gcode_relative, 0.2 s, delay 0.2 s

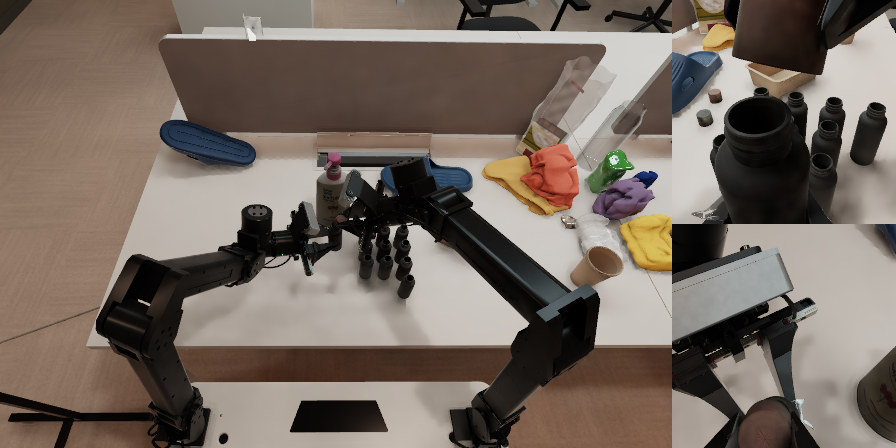R 361 -5 224, 21 80 -56, 96 -27 -1, 23. L 366 13 144, 25 -94 -21, -97 -26 2, 31. Camera -85 21 863, 57 -2 -82, 0 -100 2

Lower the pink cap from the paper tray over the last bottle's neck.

T1 G91 G1 X0.0 Y-0.3 Z-1.1 A0.0 B0.0 C0.0 S0.0
T2 G91 G1 X0.0 Y0.0 Z0.0 A0.0 B0.0 C0.0 S0.0
